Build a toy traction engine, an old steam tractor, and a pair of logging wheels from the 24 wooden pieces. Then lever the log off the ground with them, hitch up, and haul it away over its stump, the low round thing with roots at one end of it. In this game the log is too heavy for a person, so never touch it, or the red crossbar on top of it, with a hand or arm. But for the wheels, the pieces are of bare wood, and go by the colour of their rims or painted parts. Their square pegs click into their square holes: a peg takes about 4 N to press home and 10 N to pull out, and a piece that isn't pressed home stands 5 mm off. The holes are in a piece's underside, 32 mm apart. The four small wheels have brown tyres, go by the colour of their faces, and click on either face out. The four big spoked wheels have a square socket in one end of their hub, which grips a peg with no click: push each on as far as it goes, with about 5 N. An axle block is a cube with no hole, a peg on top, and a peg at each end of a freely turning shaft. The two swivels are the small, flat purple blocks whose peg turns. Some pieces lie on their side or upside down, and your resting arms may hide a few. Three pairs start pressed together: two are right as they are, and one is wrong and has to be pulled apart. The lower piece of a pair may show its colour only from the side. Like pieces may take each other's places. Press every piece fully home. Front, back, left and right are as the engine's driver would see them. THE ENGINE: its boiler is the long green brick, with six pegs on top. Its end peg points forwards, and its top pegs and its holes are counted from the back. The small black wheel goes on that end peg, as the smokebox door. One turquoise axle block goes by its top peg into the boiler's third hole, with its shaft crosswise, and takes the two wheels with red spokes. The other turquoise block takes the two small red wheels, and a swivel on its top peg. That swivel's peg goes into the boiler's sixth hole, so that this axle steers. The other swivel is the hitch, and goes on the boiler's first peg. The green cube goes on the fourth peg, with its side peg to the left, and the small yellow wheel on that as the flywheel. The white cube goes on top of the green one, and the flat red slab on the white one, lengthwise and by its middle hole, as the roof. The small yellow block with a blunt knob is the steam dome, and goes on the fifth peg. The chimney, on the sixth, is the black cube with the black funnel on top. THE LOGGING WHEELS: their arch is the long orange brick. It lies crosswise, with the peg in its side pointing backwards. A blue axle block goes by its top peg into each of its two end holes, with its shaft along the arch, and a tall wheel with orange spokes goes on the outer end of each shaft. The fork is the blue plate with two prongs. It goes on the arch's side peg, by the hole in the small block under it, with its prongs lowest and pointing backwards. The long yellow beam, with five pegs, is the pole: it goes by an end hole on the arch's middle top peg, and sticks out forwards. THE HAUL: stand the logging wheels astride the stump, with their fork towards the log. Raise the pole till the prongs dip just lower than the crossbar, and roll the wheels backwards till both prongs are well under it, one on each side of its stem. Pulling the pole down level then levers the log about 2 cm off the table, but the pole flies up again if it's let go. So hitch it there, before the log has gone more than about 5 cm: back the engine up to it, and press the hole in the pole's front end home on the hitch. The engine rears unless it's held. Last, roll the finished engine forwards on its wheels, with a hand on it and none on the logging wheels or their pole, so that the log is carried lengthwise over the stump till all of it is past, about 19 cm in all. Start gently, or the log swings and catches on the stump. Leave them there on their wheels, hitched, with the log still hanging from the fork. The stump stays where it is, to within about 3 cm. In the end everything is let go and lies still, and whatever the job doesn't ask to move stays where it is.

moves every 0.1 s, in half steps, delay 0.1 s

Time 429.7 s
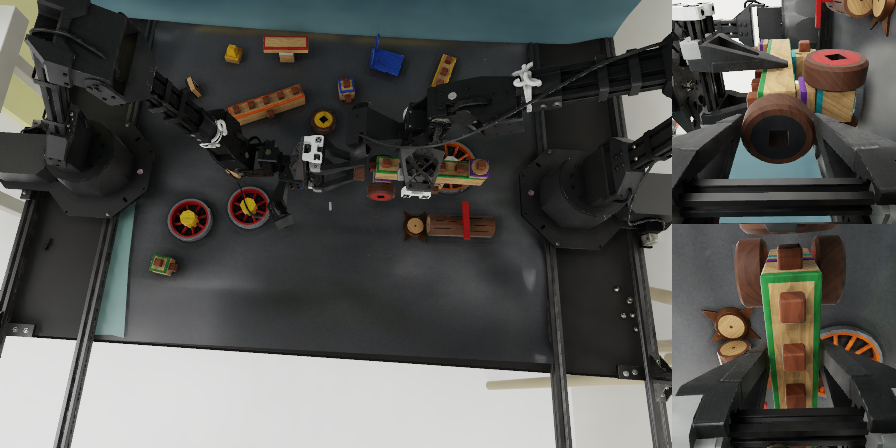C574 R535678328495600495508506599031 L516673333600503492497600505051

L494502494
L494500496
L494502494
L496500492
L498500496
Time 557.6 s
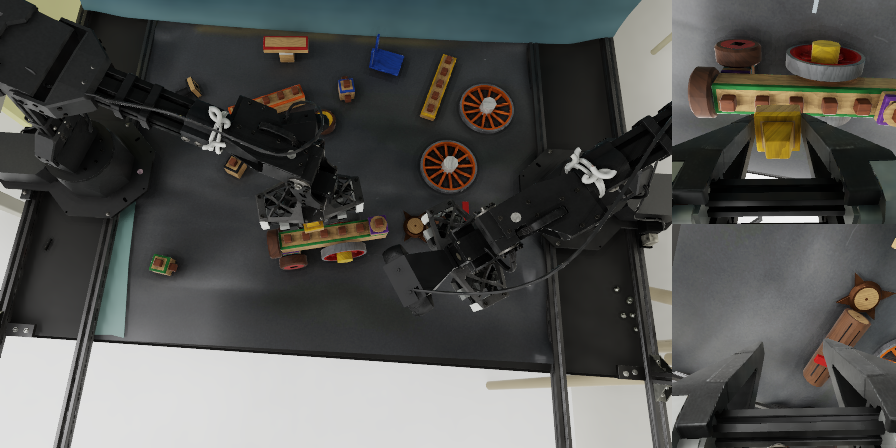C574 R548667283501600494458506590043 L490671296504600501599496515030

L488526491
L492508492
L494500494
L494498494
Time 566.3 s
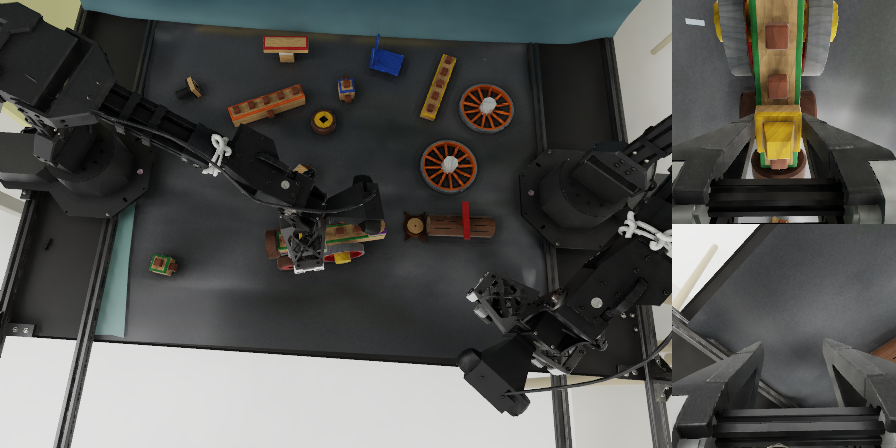C574 R566667261503600495429506570043 L484681298501600496513495401030

L504492500
L506490500
L506490500
L504494500
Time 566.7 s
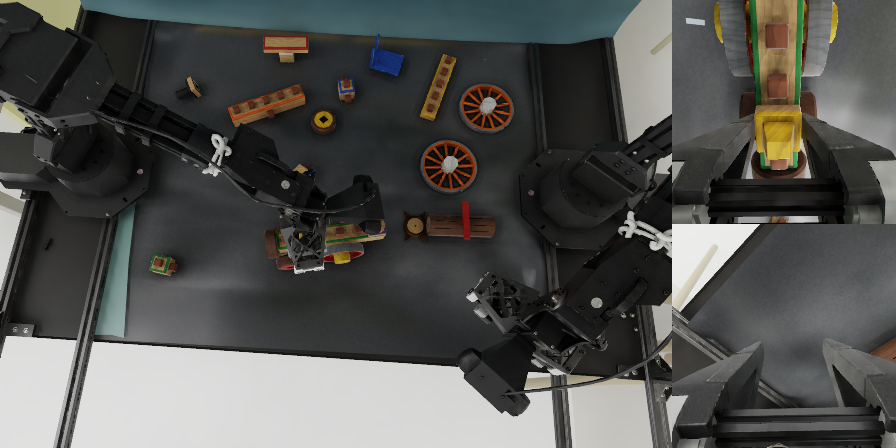C574 R566667261503600495429506570043 L484681298501600496513496401030

L506494500
L504496500
L504496502
L502496500
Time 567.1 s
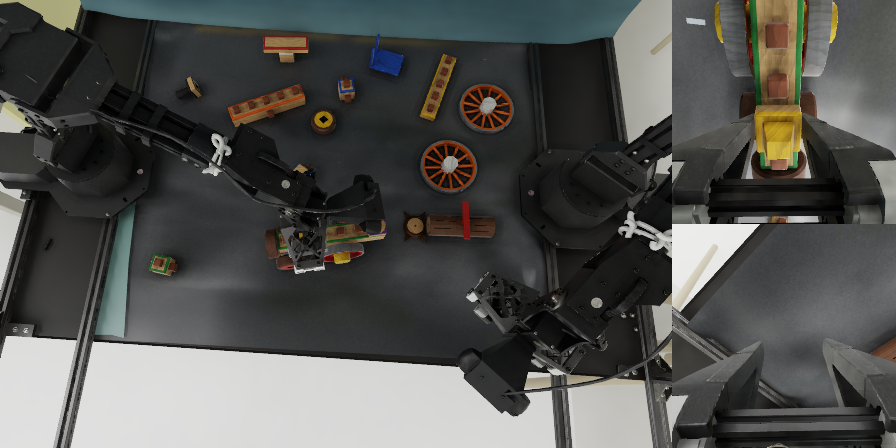C574 R566667261503600495429506570043 L485680298502600495513495401030

L504496502
L502498502
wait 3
L500504502
L500510502
L500510502500500500514
L498508502500500502514
L496508504502500502512
L494510502
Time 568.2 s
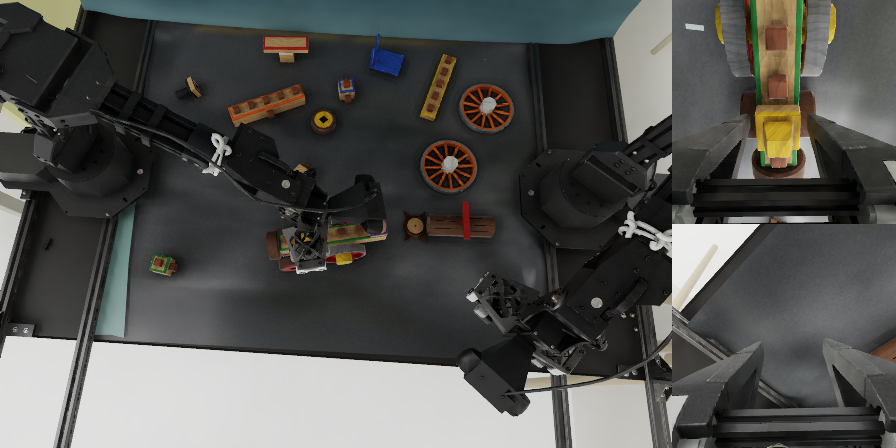C574 R566667261503600495429506570043 L486680298503600495513495401042

L496508502
L494508502
L494508502
L494508502
L496506500
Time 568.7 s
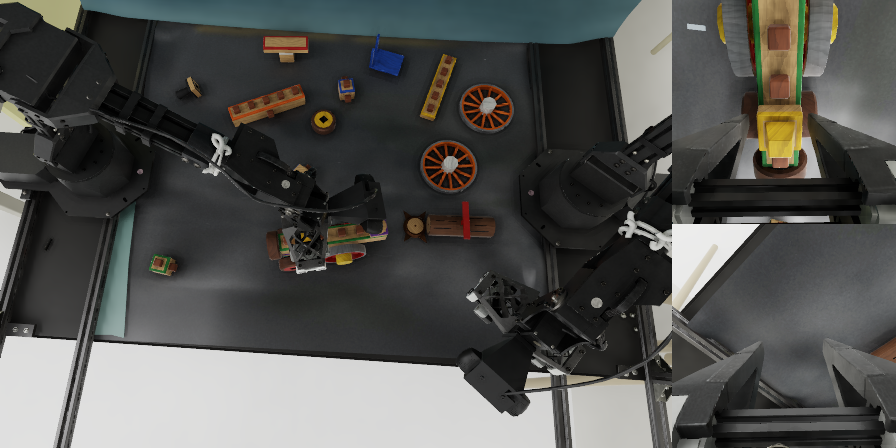C574 R566667261503600495429506570043 L485681298503600496513495401042

L498480500
L500454498
L496432510500494500500
L493416522498488496500
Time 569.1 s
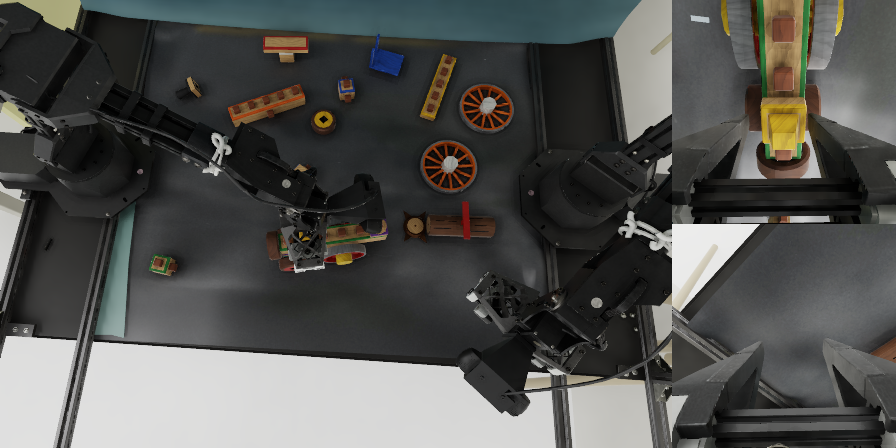C574 R566667261503600495429506570043 L484678299499600497514497401042

L475430561498468494513
L456452598498450494513
L433486619498438498507
L421506622498436498500
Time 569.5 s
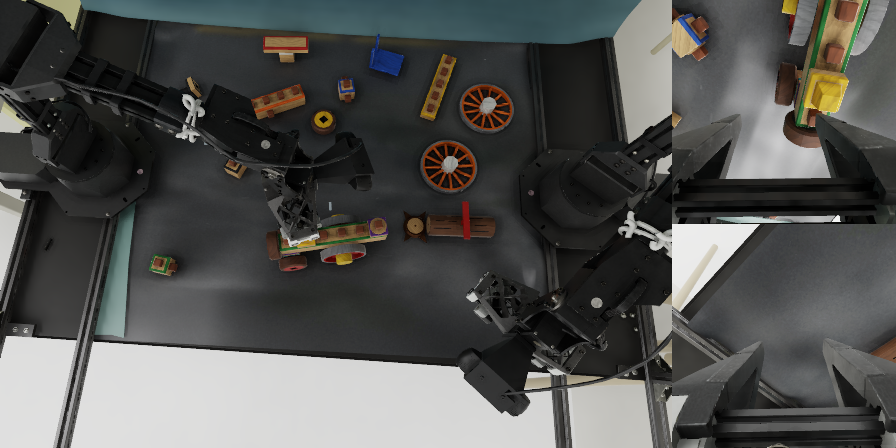C574 R566667261503600495429506570043 L477670311502600497539496408054

L411522610498436498500
L402528600498438498500
L396540587498438498500
L393550579498438498500
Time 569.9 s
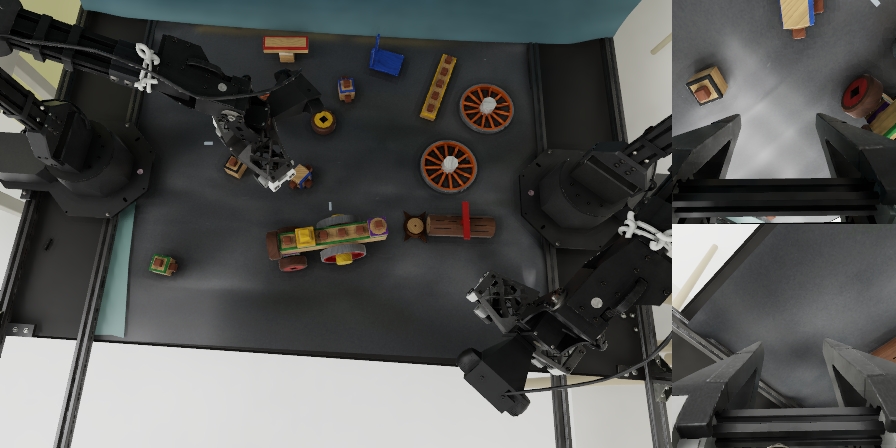C574 R566667261503600495429506570043 L461675328503600497572496431054

L410566558498450500500
L430574541500462500500
L459574520500480502500
L480566509500492500500
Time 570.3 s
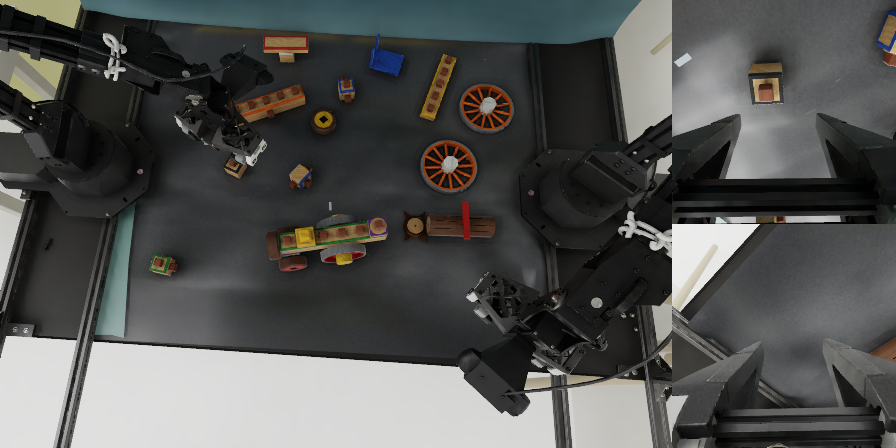C574 R566667261503600495429506570043 L449686335505600498587494451054

L492542504
L494522502
L494512502
L494510502
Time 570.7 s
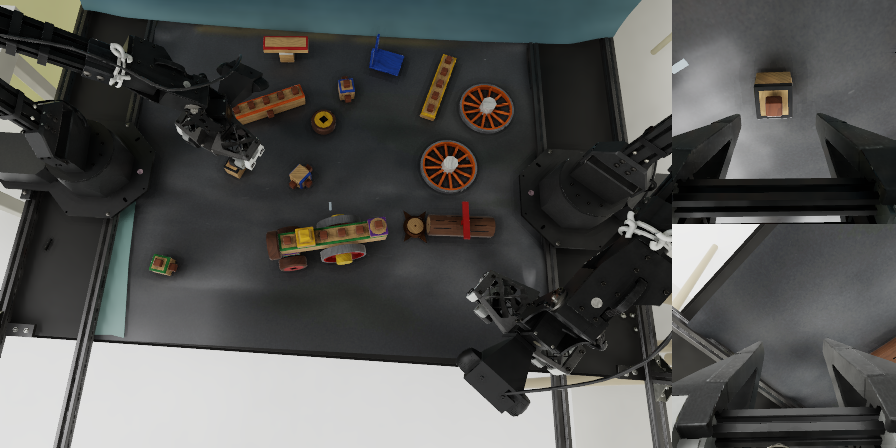C574 R566667261503600495429506570043 L449690336506600498587493452054

L494510502
L494508502
L496506504
L498502502
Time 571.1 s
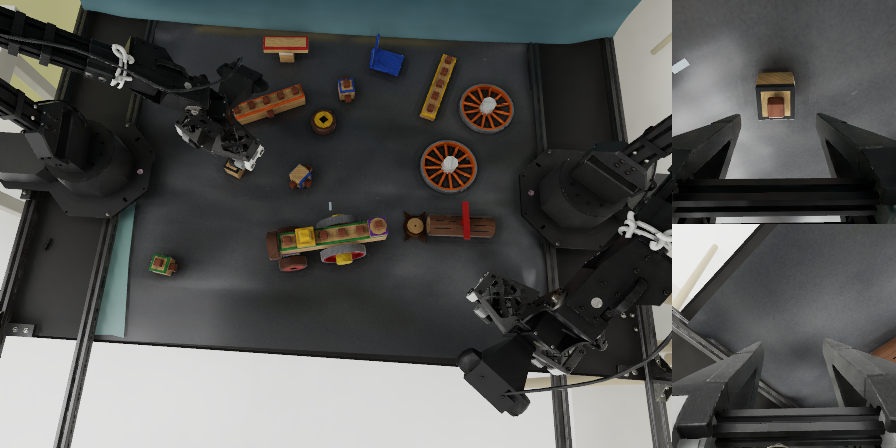C574 R566667261503600495429506570043 L448691336505600498587494452054

hold
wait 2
L498522502
L498540500500500502500
L498548500
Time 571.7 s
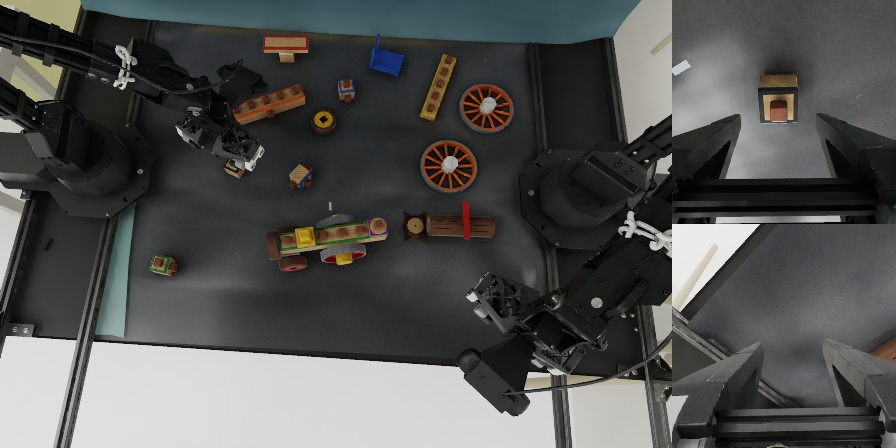C574 R566667261503600495429506570043 L448694336504600498588495452054

L500548500
L500538500
L500528500
L500516500
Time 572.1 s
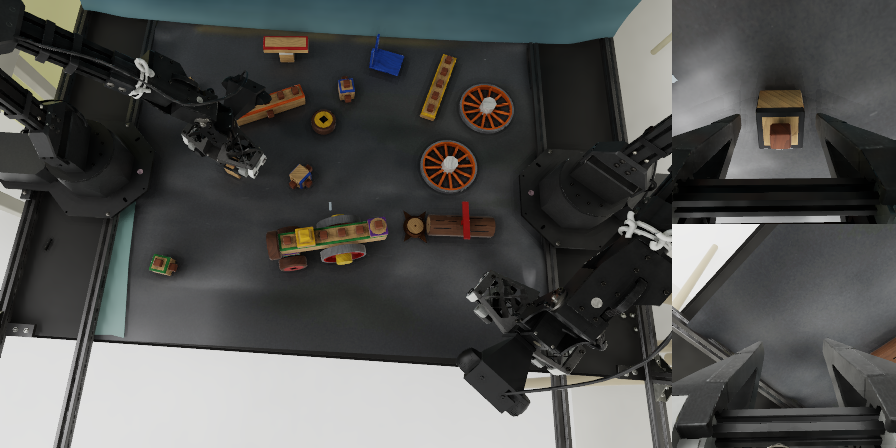C574 R566667261503600494429506570043 L448701336504600498588496452054

L500510500
hold
hold
L500500500500500500460
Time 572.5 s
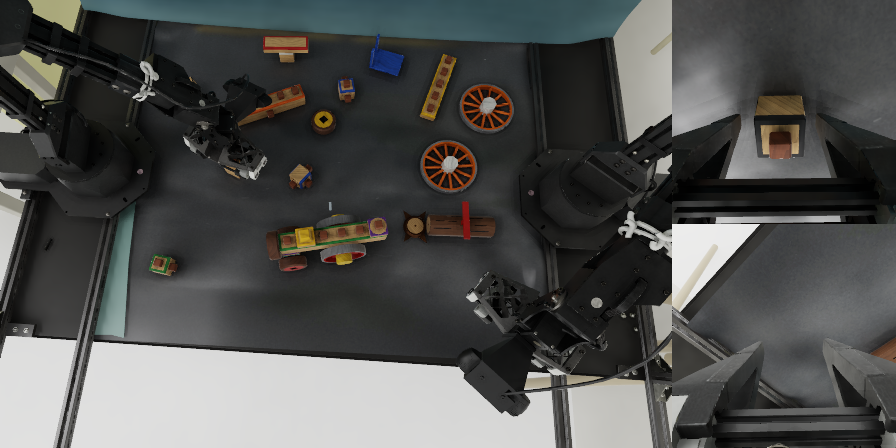C574 R566667261503600494429506570043 L448702336504600498588496452054

L500500500500500500460
L500500500500500500460
L502498500500500500471
L500500500500500500471
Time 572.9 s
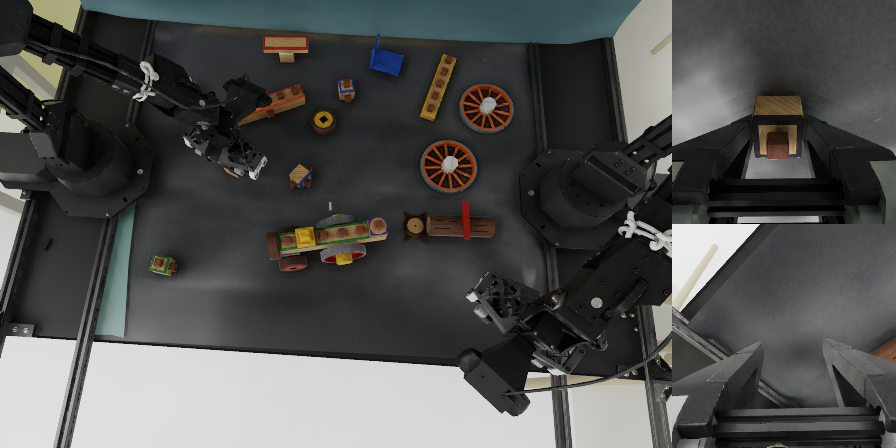C574 R566667261503600494429506570043 L448702336504600498588496452030

L500500500500500500471
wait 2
L502498500
L504496500
L510470498500502498490
L516442495500506498490
L547414476500524496490
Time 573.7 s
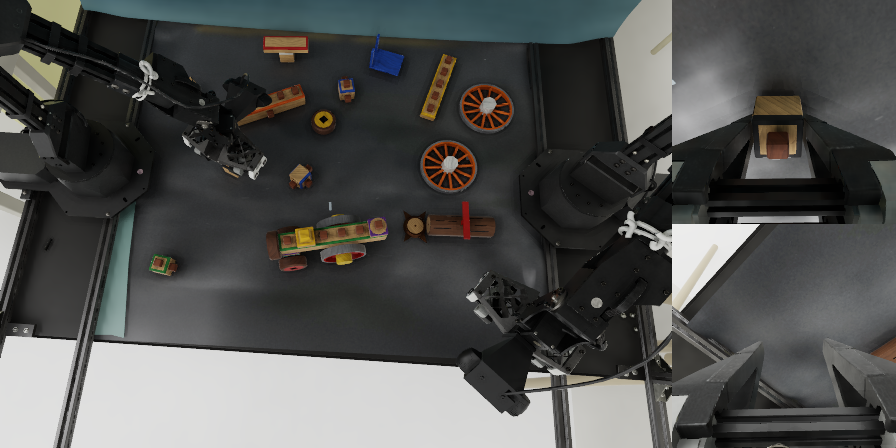C574 R566667261503600494429506570043 L448699336503600498588497452030

L576400459500540496490
L597400430500556496490
L604404411498564496490
L600410398498568498490
